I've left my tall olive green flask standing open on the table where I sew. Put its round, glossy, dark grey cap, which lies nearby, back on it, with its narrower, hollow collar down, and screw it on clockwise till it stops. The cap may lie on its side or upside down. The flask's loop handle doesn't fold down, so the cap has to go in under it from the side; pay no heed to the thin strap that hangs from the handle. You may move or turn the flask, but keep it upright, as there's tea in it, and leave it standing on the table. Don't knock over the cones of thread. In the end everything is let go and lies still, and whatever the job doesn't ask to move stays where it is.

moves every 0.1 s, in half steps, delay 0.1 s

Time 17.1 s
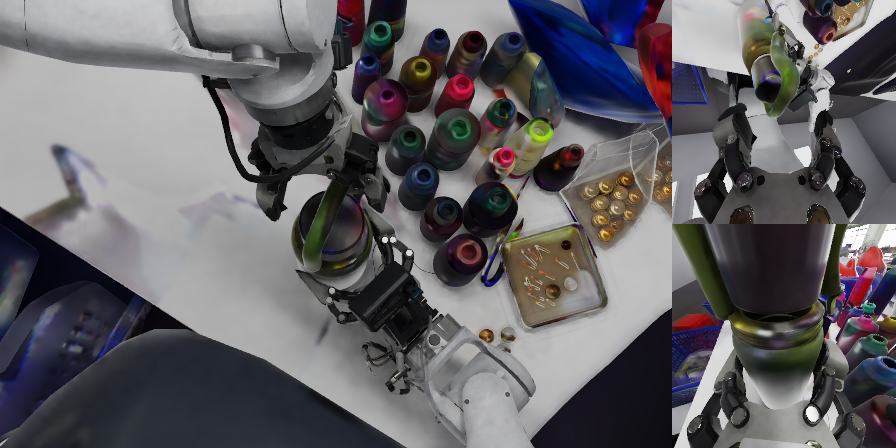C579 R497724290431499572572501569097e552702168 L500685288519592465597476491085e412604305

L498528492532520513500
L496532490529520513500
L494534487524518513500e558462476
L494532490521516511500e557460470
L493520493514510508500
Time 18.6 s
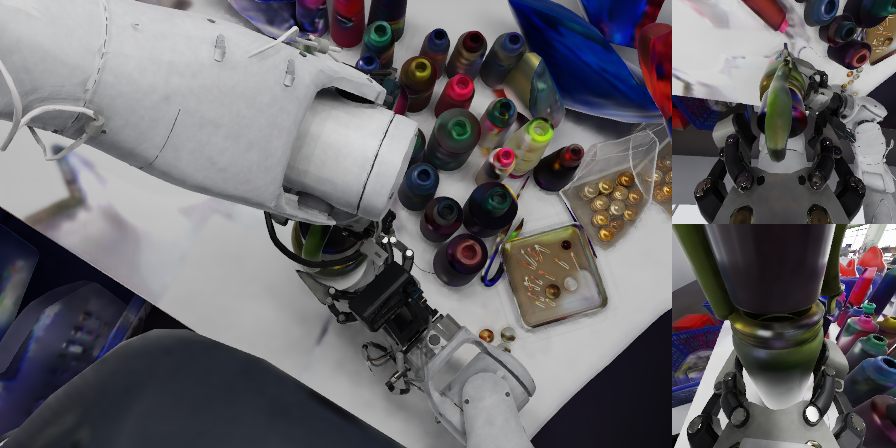C579 R497724290431499572572501569097e552702168 L500699288501600501593500465085e439585291

L496502493
L495502491
L499500494
L500500496
hold
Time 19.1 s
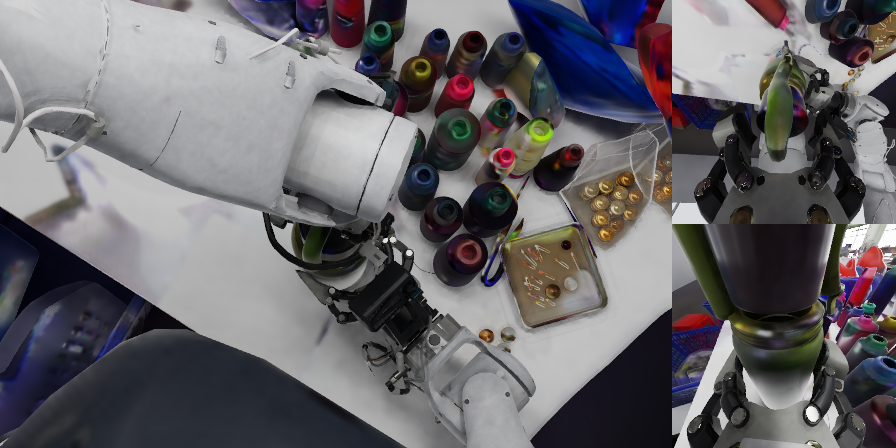C579 R497724290431499572572501569097e552702168 L500699288500600500593500464085e439585290

hold
hold
R500500500500500500504 L497500499502500499494
L496500498502500499494
L496500498500500500488e508484483
L500500500500500500488e510486482
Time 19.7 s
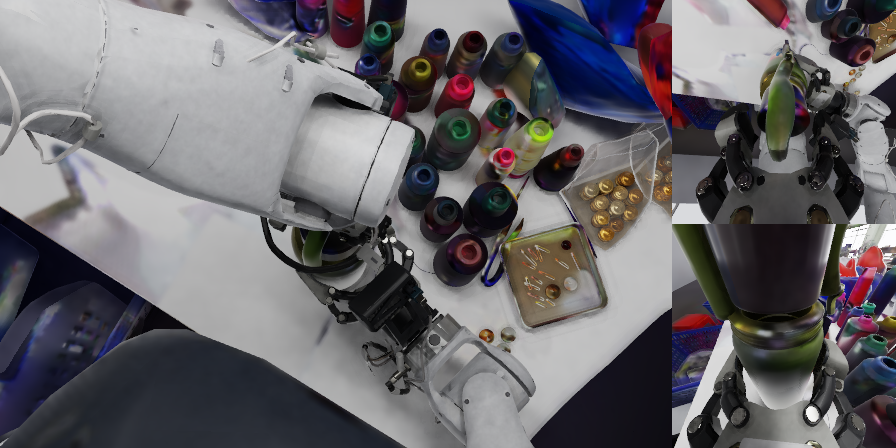C579 R497724290431499572572501569097e552702168 L499699287500600500593500464079e439584290

L498500504501500502488
L498500501500500500488
L498500501500500500488
L498500501500500500494
L498500501500500500494
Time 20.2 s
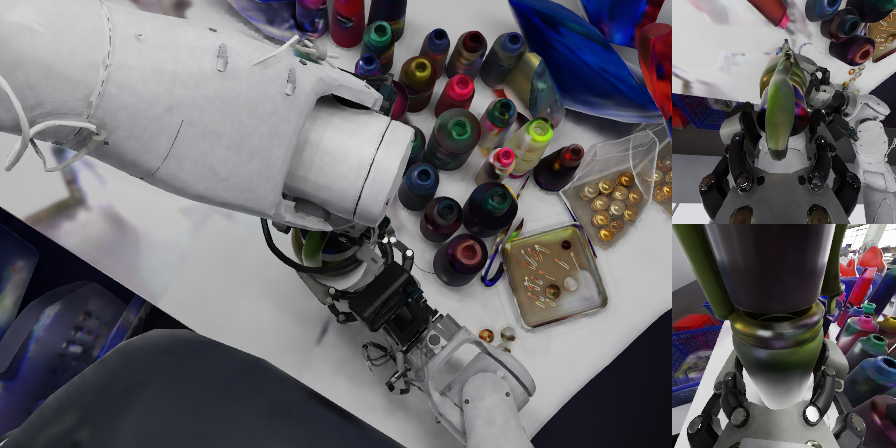C579 R497724290431499572572501569097e552702168 L499699287500600500593500464070e440583288

L498500501500486500494
L500500500500472500504
L500500500500466500500e515482474
L498500501500466500500e521476466
L498500504503468501500
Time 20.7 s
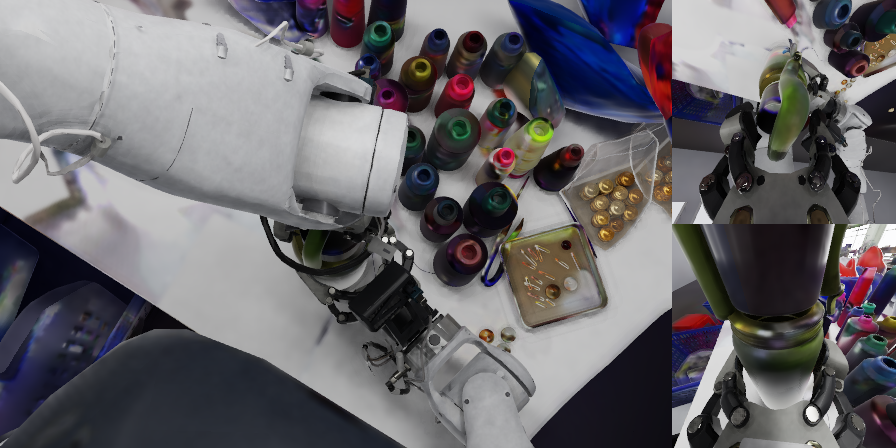C579 R497724290431499572572501569097e552702168 L499700287500600499599500485070e442581286

L499502503503468501500
L499504503501482502500
L499508503
L499506503500516500500e511498491
L499504503500534500500e507498493
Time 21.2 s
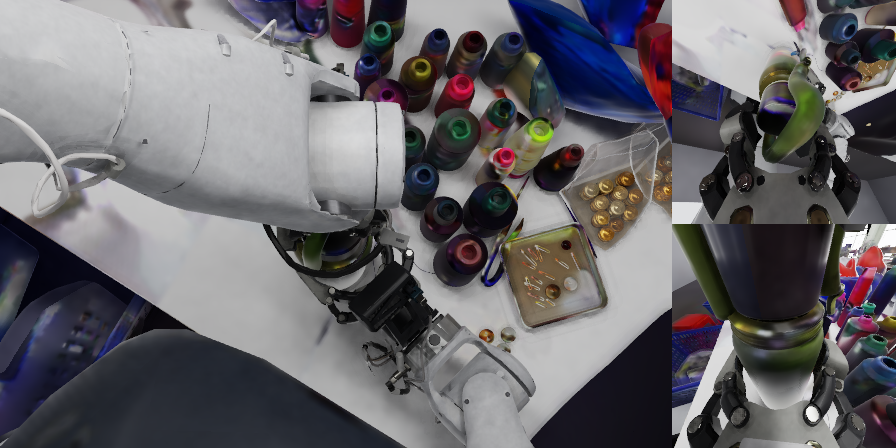C579 R497724290431499572572501569097e552702168 L499700287500600500600500499070e444579283

L498500501500538500500
L500500500500536500500
L500502500500536500500
L500502500500538500500
L499500498500538500500
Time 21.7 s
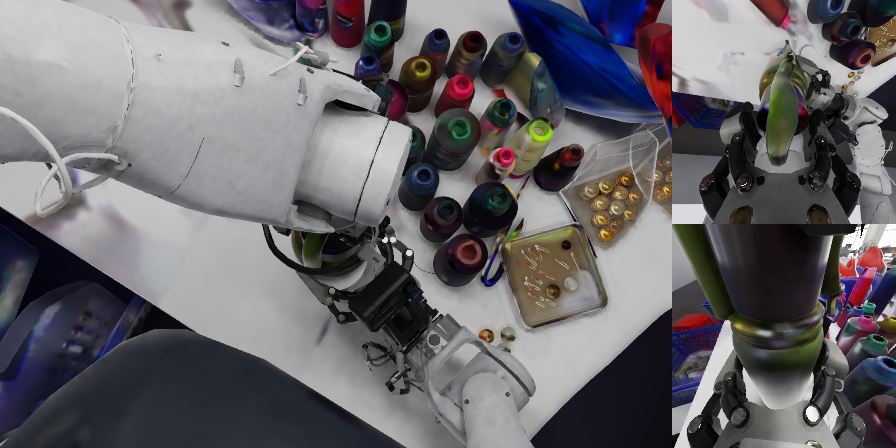C579 R497724290431499572572501569097e552702168 L499701287500600501593500464070e445580283

L499500498500538500500
L500500500500538500500
L500500500500538500500
L498500501500538500500
L498500501500538500500
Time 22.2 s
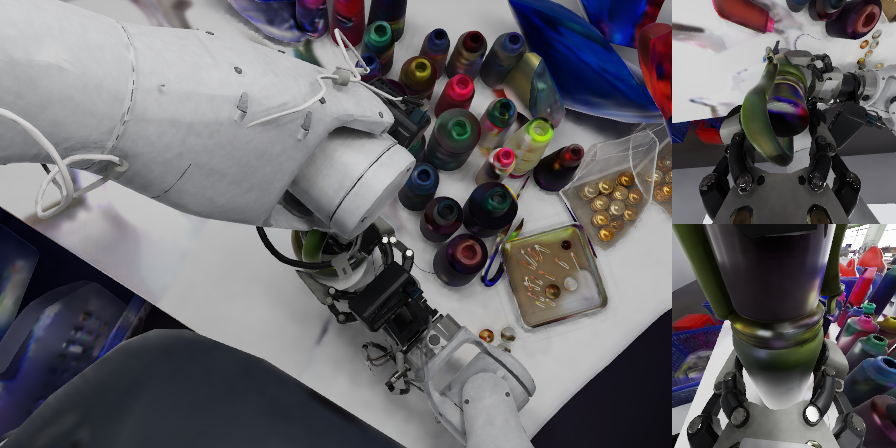C579 R497724290431499572572501569097e552702168 L499701287501600500574499433070e445580283

L498500501501522502518
L498500501501506502518e497504507
L500500500500500500512e496506509
L502500496
hold
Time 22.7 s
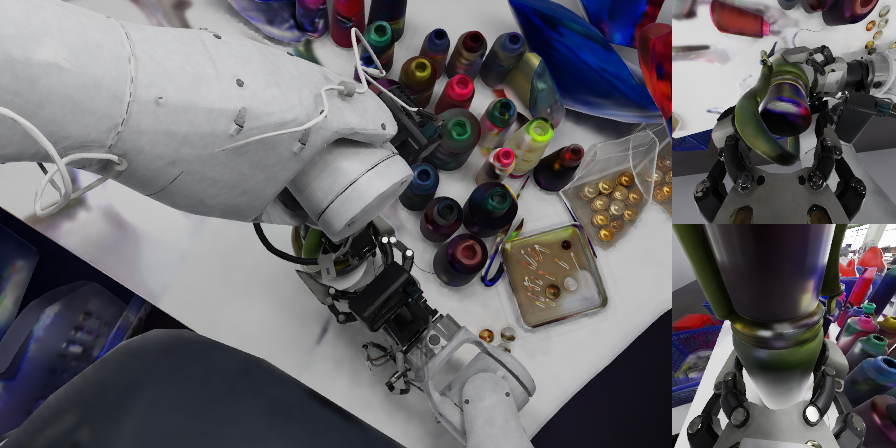C579 R497724290431499572572501569097e552702168 L499701288501600501564500424087e445580283

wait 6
L500500500500476500500
L500500500500452500500
L500500500500446500500
L500500500500446500500
L500502500500446500500e491508512
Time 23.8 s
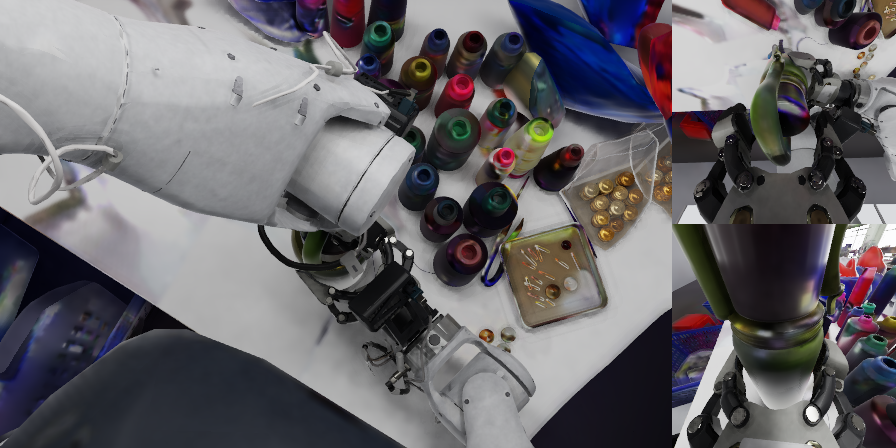C579 R497724290431499572572501569097e552702168 L499701287501600500586500450087e444580284

L498502501500448500500e498502504
L497500499500448500500
L497500502501446502500
L498500504501470502494
L497500507504494502494
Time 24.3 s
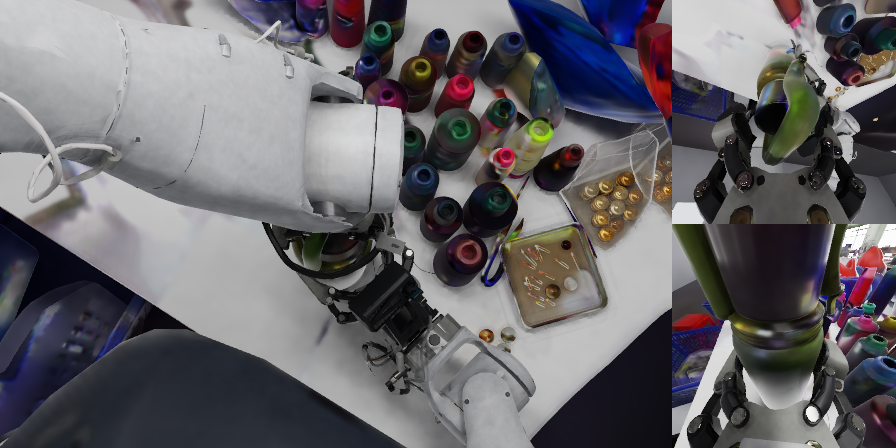C579 R497724290431499572572501569097e552702168 L499701287501600499600499496086e444581284

L498498504503500501488
L499498503500500500488
L499498503500500500488
L498500504501500502488
L499500503500500500488
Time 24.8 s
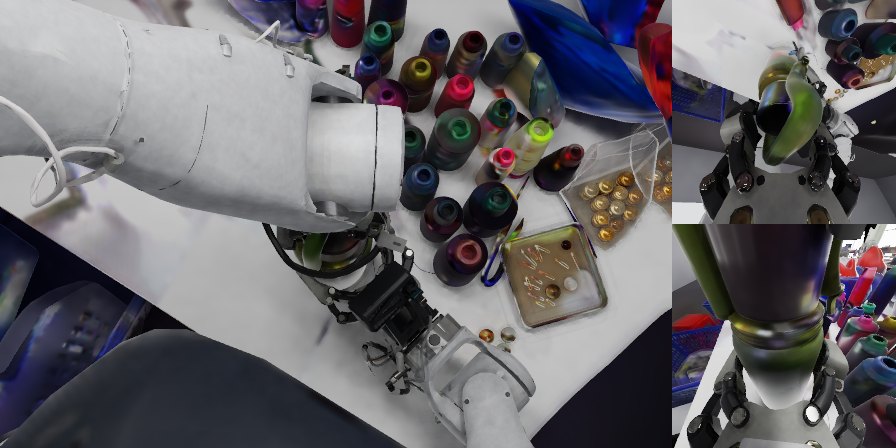C579 R497724290431499572572501569097e552702168 L499701287500600500600500497069e444580284

L499500503500500500488
L498500501500500500494e503496493
L498500501500500500494
L499500503503520501494
L501500502502536499504
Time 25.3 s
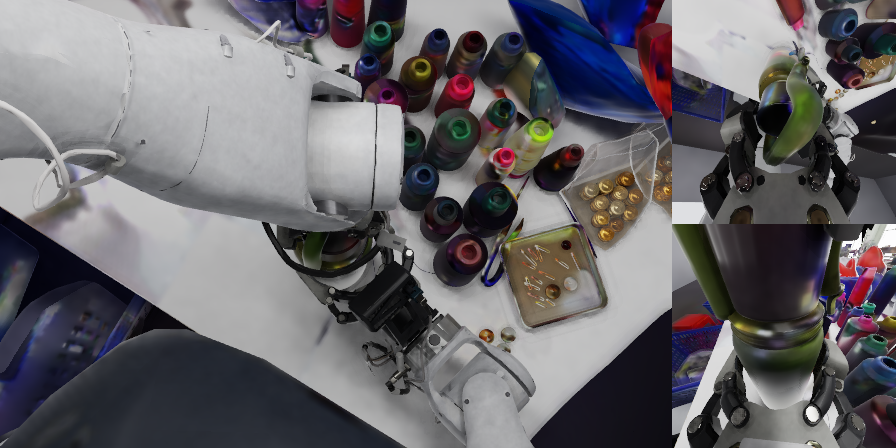C579 R497724290431499572572501569097e552702168 L499701287500600500600500494069e444580283

L501500497498540501500
L500500496498542501500e504498495
L500502496497540499500e506494491
L499502498500538500500
L499500498500538500500
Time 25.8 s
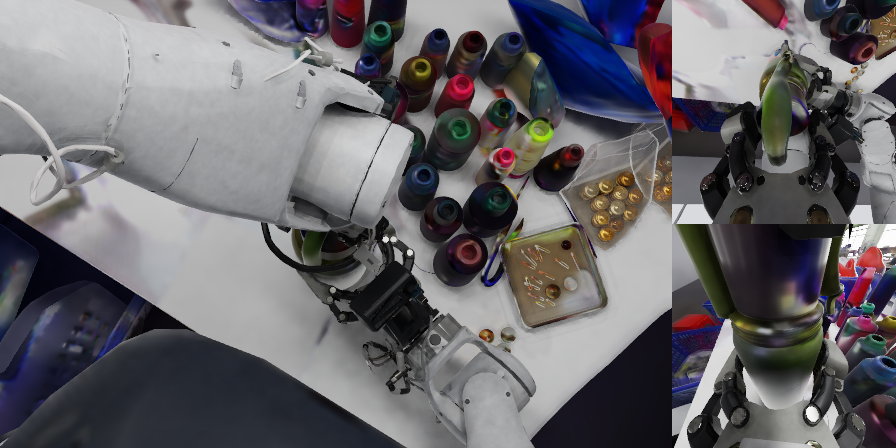C579 R498724290431499572572501569097e552702168 L499701288500600501591500458068e444580284

L499500498500538500500
L499500498498536501500
L499502498498534501500
L499502498500518500520
R499500498500500500504 L500502496500506500520e497504507
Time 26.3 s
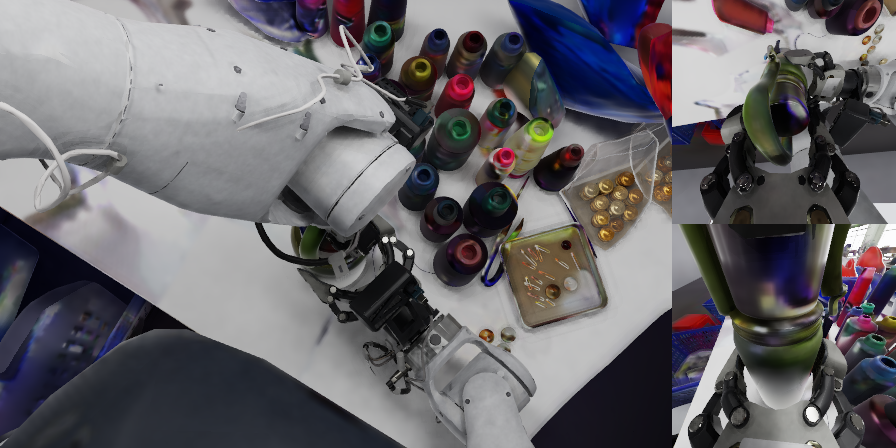C579 R498724290431499572572500569095e552702168 L499701288501600501573500432071e444580283

L497500495499502503514e497504507
L498502492
L499502494
L500500496
L498500497
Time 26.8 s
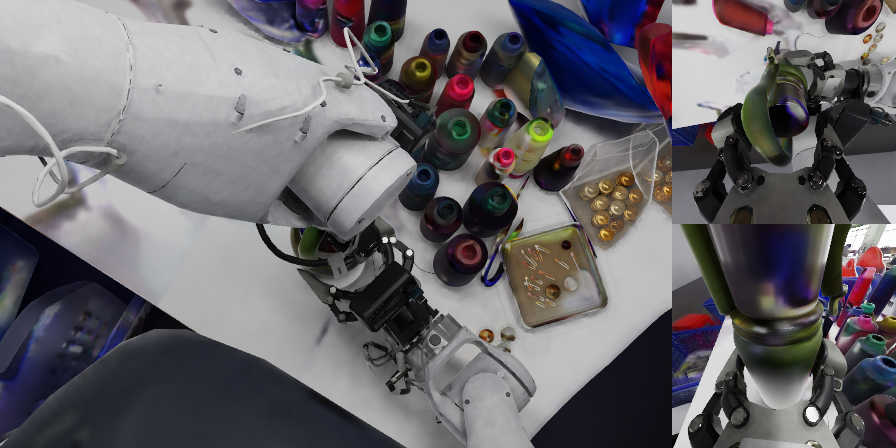C579 R497724290431500572572500569095e552702168 L499701288500600501572500431087e444580284

hold
hold
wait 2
R500500500500500500520 L500470500497498495505
R500500500500500500520 L500440500495498491505
R501500502500500500513 L504430502496498490500
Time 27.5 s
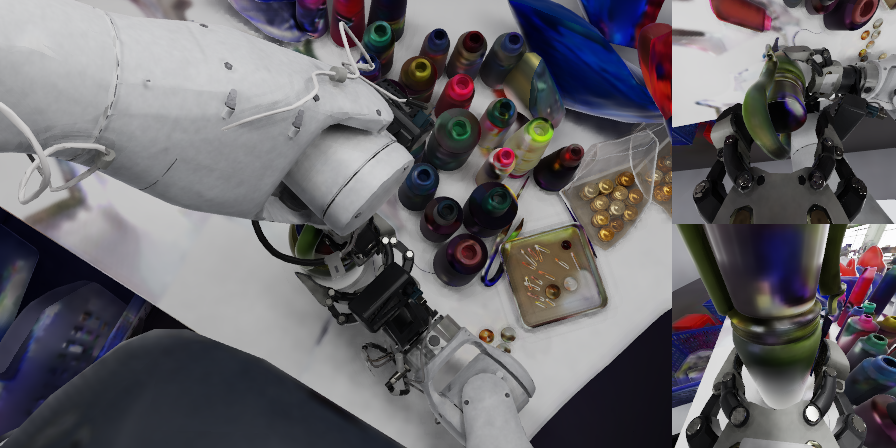C579 R497724289431500572572501569106e552702168 L499697287502600498573498431090e441579284

R513488490500500500508 L494430506495496489506
R524478478500500500506 L485430509493496485505e413484504
R525480480 L484442512494496487500e423492508
R527476472502504499500 L469460514491494485506
R529470463502508499500 L452470520488494481506
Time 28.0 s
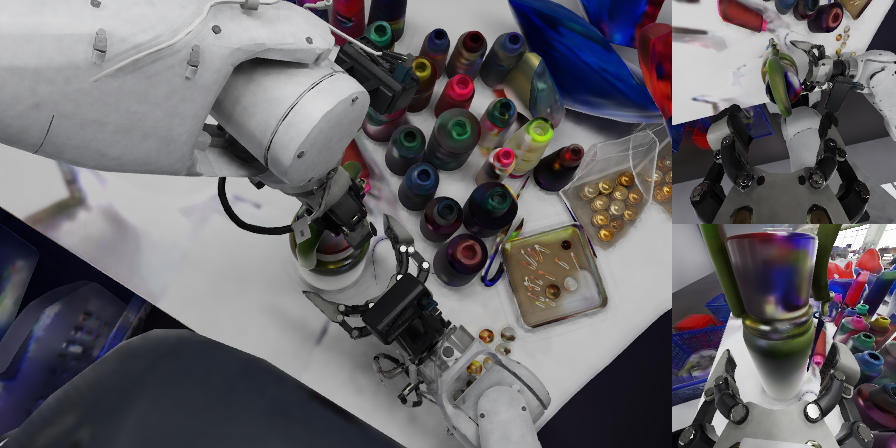C579 R501720285431499572572501569118e555700164 L496681289512599493574486434097e424575283

R529474463499508498500 L448476523488492481500
R515486479 L470486512494494490500
R515486482500506500500 L476488510496496493506
R518482480500506500500 L474488511495498491506
R517484478500504500500 L475488513494496490500e444522504
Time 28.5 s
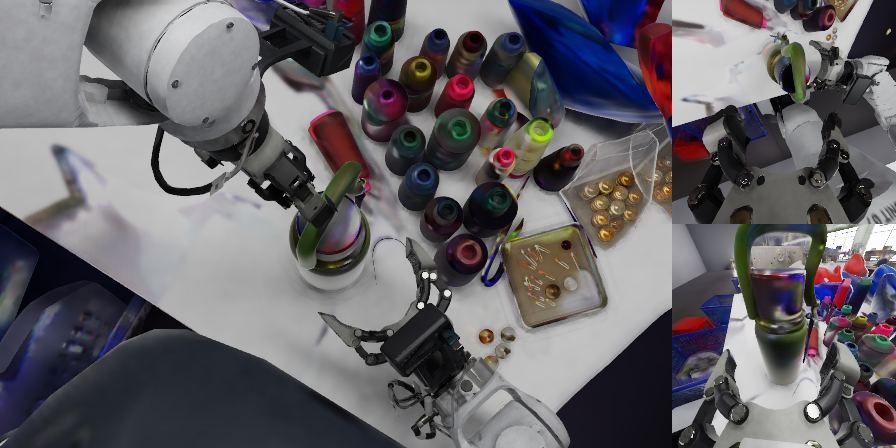C579 R506715279435499576576501565118e558696154 L487677292524596486574472438105e406577284

R514488484 L479490508495496491500e451522504
R510490487500504500500 L483492506496498493500
R510490489 L485492507
R508492490 L487494506498498497500
R509492492500504500500 L489494505497498495500
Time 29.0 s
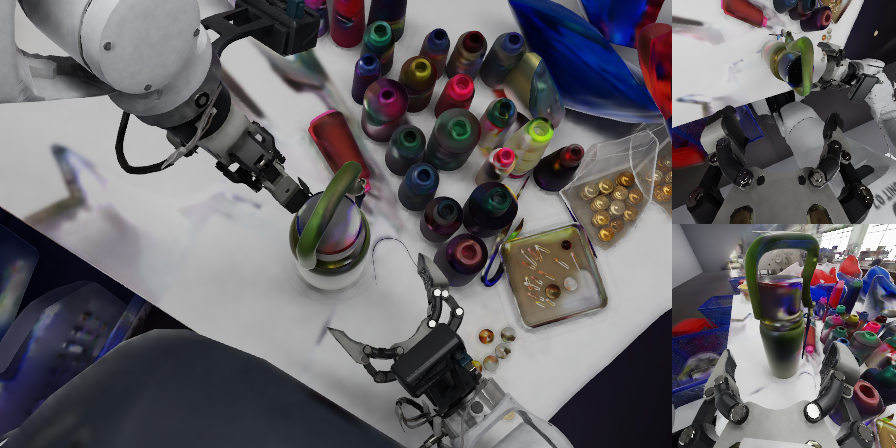C579 R509712275437500578578501563118e559692149 L482675294530594483573466441107e396581284

R511490491 L489494505497498495500
R506492491 L489494505
R505496497 L494496501
hold
hold
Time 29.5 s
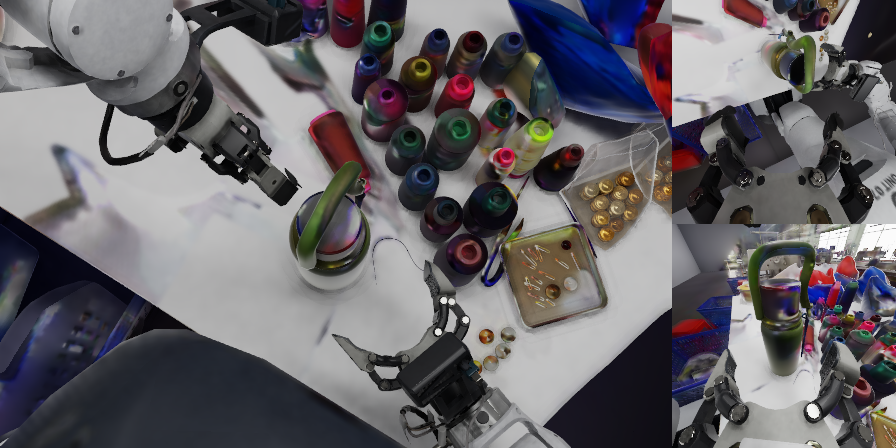C579 R510710273438500579579501562118e560691147 L480674295532593482573463442107e392582283

hold
hold
hold
hold
hold
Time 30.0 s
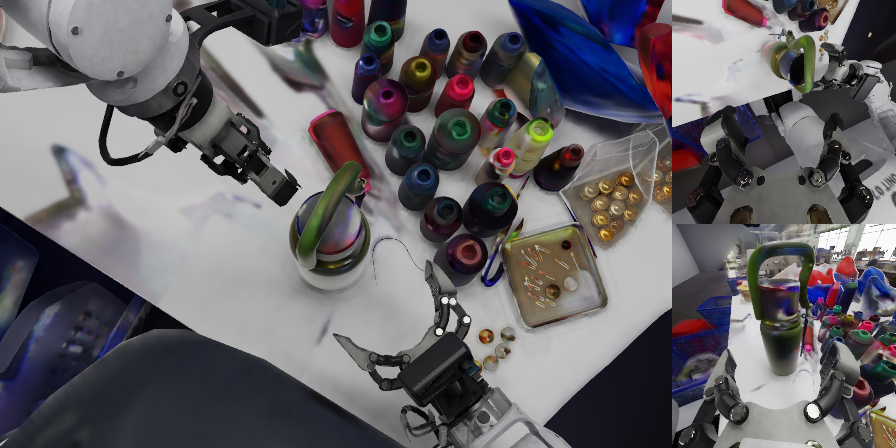C579 R510710273438500579579501562118e560691147 L480673295532593482573463442107e392582283

hold
hold
hold
hold
hold
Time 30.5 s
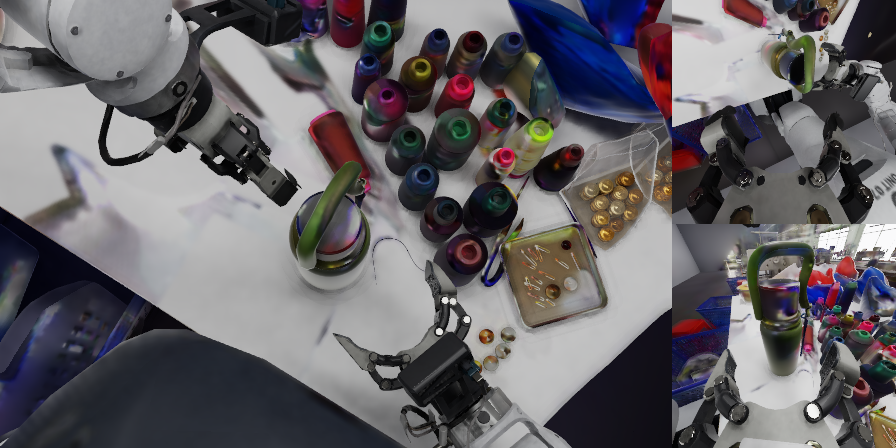C579 R510710273438500579579501562118e560691147 L480673295532593482573463442107e392582283

hold
hold
hold
hold
hold
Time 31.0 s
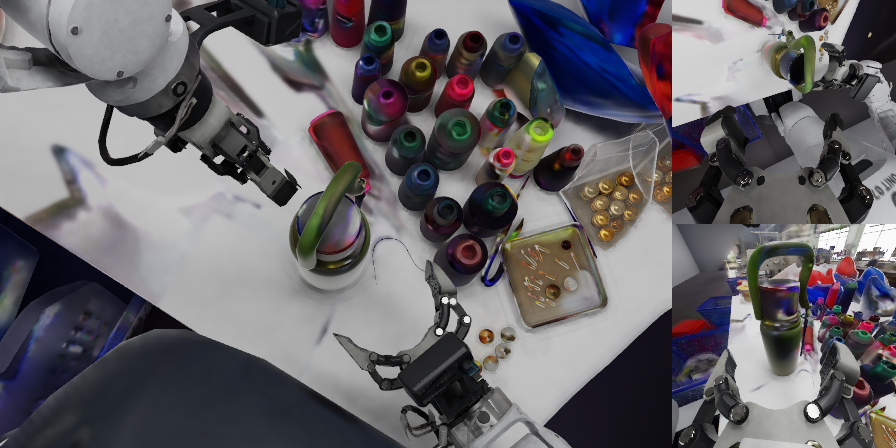C579 R510710273438500579579501562118e560691147 L480673295532593482573463442107e392582283

done
